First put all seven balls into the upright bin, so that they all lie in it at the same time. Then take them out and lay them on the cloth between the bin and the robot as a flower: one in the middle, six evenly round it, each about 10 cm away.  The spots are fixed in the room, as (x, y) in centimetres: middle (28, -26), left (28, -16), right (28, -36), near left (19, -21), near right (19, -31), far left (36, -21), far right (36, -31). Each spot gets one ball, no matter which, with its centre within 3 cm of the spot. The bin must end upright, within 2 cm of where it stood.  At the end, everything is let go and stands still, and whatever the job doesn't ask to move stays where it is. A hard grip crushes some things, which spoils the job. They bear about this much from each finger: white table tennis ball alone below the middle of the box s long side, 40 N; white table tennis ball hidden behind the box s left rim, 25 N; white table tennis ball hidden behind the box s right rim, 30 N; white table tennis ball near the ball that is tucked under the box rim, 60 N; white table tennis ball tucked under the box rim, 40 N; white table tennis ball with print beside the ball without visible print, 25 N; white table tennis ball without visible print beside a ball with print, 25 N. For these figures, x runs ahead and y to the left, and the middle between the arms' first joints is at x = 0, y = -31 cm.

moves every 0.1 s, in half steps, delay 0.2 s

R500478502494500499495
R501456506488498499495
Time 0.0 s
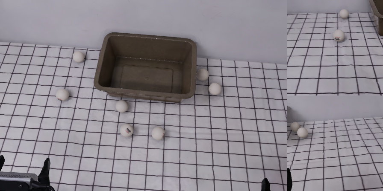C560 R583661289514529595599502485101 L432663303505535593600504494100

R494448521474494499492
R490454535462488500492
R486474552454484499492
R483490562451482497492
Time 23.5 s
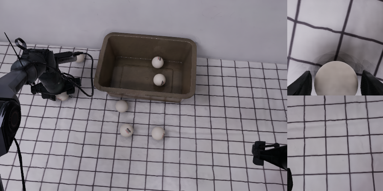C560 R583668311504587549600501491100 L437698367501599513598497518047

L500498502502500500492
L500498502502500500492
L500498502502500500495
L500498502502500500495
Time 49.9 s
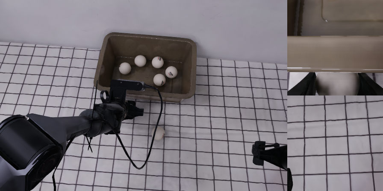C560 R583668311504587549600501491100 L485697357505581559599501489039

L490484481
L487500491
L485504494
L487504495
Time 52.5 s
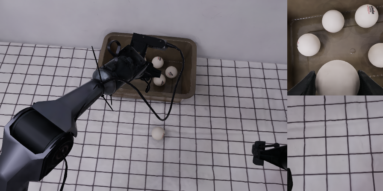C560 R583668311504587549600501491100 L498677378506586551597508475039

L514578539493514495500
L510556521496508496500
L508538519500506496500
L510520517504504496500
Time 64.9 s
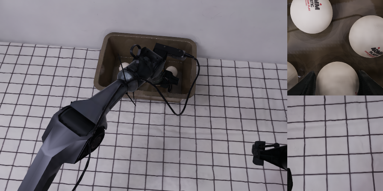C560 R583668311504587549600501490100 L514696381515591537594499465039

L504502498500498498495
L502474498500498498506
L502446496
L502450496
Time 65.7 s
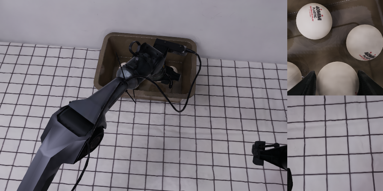C560 R583668311504587549600501490100 L515692381516591539594498466039

L500488496
L500488496
L502490498
L502494500
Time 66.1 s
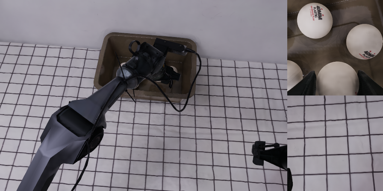C560 R583668311504587549600501490100 L514691381516591538594498466039

L500498500
hold
hold
hold
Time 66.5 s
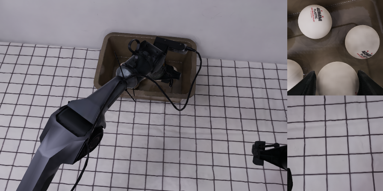C560 R583668311504587549600501490100 L515690381516591538594498466039

L497472492
L494442483
L490408449498504500500
L487390419494508503500
L487412381489514505500
L490440354483518510500
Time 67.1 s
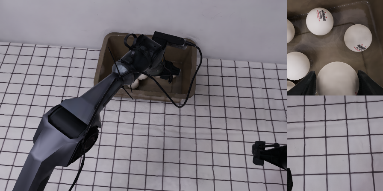C560 R583668311504587549600501490100 L513679377516591538594497466039

L492482336479522512500
L491508330477524515500
L489526330479526512500
L490534334481528512500
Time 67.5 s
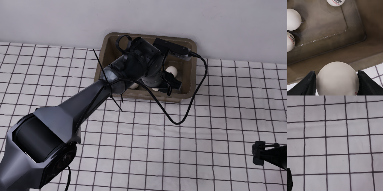C560 R583668311504587549600501490100 L511667354516594529590498457039

L494544340483532510500
L499550345485534510500
L499562349485534510500
L498570351487534511500
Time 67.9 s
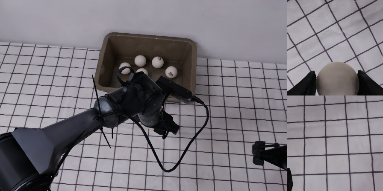C560 R583668311504587549600501490100 L509672326512598515582499443039

L498580373487532511500
L498584394489528513500
L500582428491520511500
L501580454493512511500
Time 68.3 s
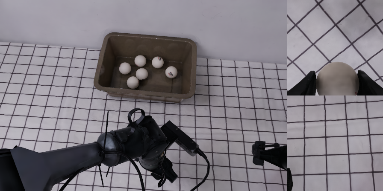C560 R583668311504587549600501490100 L508684300506600504569499428039

L499570476495506509500
L499556488497504508500
L500540496496502504500
L500530496
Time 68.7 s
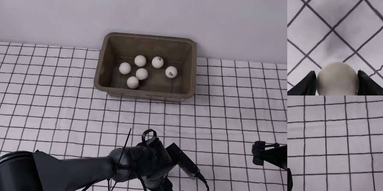C560 R583668311504587549600501490100 L508693295502600501565500424039

L500520498498502502518
L498516498500500502518
L498514498500500502511
L498514498
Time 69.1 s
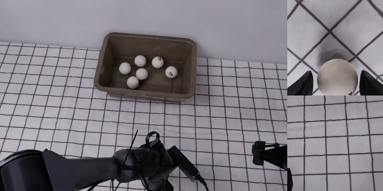C560 R583668311504587549600501490100 L508696294501600500565500424055

L498514498
L496512498
L496510498
L496484502500500500500
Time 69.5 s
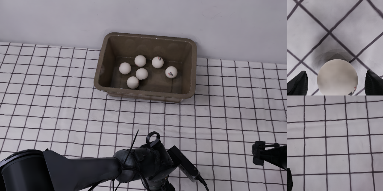C560 R583668311504587549600501490100 L508697294501600500565500424056

L495458509502498496500
L490424535505488491500
L485396560507482487500
L473392602509468487500
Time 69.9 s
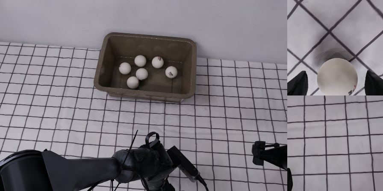C560 R583668311504587549600501490100 L508693295503600501566499424056

L466394629509460489500
L460410647507456491500
L457420654505456493500
L457434658505458493500
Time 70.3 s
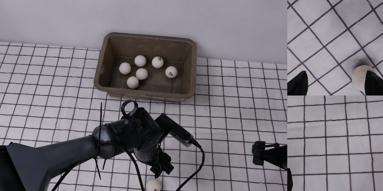C560 R583668311504587549600501490100 L504677315509599508579497439056

L455448658504460496500
L457462658507464493500
L459472659511466489500
L463494661513470489500
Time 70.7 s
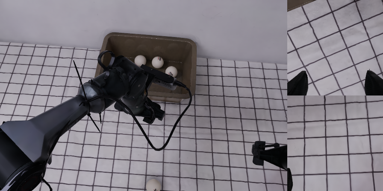C560 R583668311504587549600501490100 L498669342510598515591497459056

L465514661511474491500
L478548627504482496500
L488572592496488500500
L499570548492494503500
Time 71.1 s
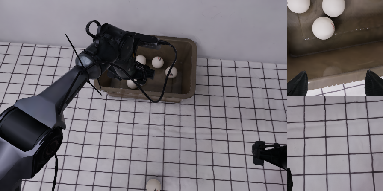C560 R583668311504587549600501490100 L493670366512597523596494472056

L506556521492498503500
L505524508
L502502502
L502490500
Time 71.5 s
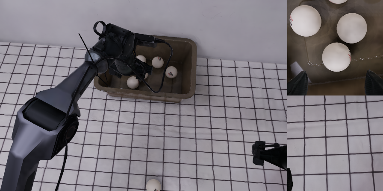C560 R583668311504587549600501490100 L492684375509598520597495476056

L500488500
L500486500
L502486500
L502488500
L502490500
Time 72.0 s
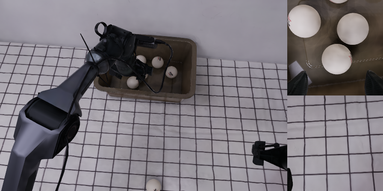C560 R583668311504587549600501490100 L492684375509598520597496476056

L500494500
L500496500
hold
hold
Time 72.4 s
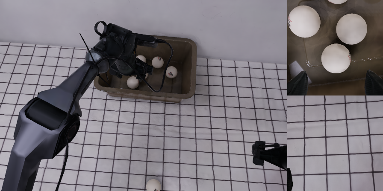C560 R583668311504587549600501490100 L492684375509598519597495476056

L501524508
L500550514498500500500
L502566518
L504574520
L502562518
L502546518
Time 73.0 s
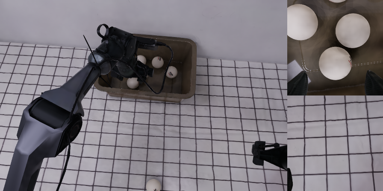C560 R583668311504587549600501490100 L493691376509598517597495477056

L504528514502500500495
L503518510502502500495
L501512508502502500492
L501510506502500500492
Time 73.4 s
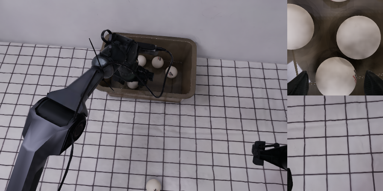C560 R583668311504587549600501490100 L493695377509598517597495477053

L501510506502500500492
L501510506502500500492
L500508504502500500492
L498506502500500500492
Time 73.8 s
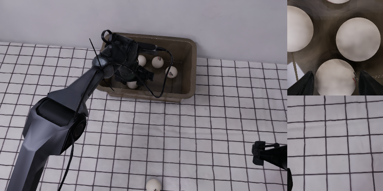C560 R583668311504587549600501490100 L494696377509598518597495477042

L498506500500500500492
L498504498500500500495
L498504498500500500495
L496476498498500500506
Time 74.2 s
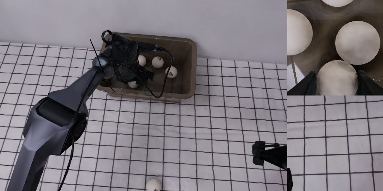C560 R583668311504587549600501490100 L494696378510598519597495477039

L496448496
L496452496
L496464496
L498478498
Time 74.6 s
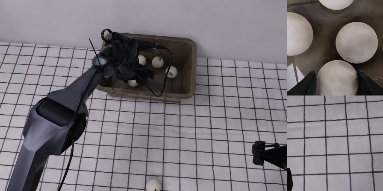C560 R583668311504587549600501490100 L494693378510598519597495476039

L498482498
L498482498
L498484498
L498486500
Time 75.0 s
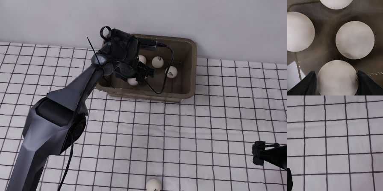C560 R583668311504587549600501490100 L494692378510598518597495476039

L498488500
L500492500
hold
hold
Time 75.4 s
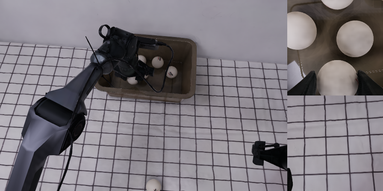C560 R583668311504587549600501490100 L494690378510598518597495477039

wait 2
L498472496504500498500
L495440492508500497500
L492406465510502495500
L491386439510504495500
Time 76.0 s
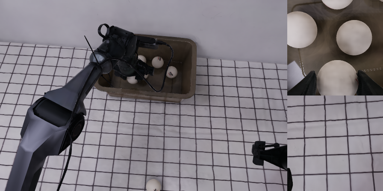C560 R583668311504587549600501490100 L493687377510598519597494477039

L487410399502508500500
L488438373494512505500
L490478352489516507500
L489504346487518509500
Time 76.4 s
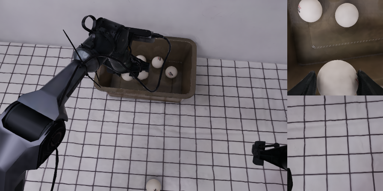C560 R583668311504587549600501490100 L490670366512597521597494475039

L487524348491520507500
L488534350494522505500
L488544354498526504500
L488550356500528502500
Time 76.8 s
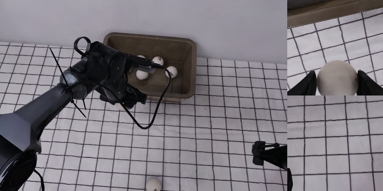C560 R583668311504587549600501490100 L487669336509599511593496465039

L489564360498530502500
L489572362498532504500
L491580382495532507500
L493584400495528509500
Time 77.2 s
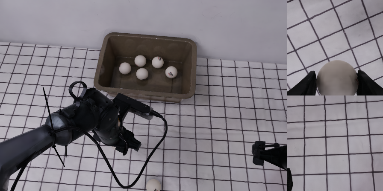C560 R583668311504587549600501490100 L485676314508599508588497452039

L495580438495520509500
L498576460495514511500
L500564482495508509500
L499554492495506509500
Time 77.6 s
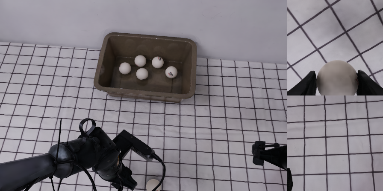C560 R583668311504587549600501490100 L483688299505600503580498440039

L500538496497504506500
L498528496
L500518498500502502518
L500514498500502502518
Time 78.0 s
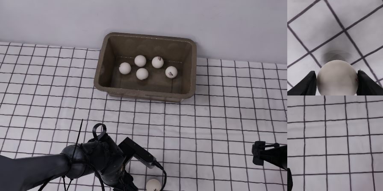C560 R583668311504587549600501490100 L483695297501600500579499439039

L498514498500502502511
L498512498
L498512498
L498512498
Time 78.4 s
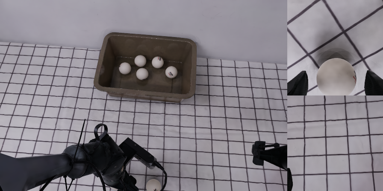C560 R583668311504587549600501490100 L483696297501600500579499439056

L496510496
L496484500504500498500
L497456506507500493500
L502422534515494486500
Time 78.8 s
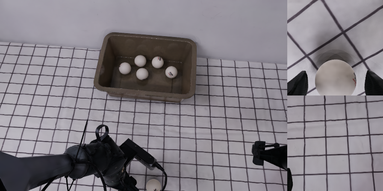C560 R583668311504587549600501490100 L483697297501600500579499438056

L507400560518488482500
L511398601520480484500
L518400631521476486500
L521414653519476490500
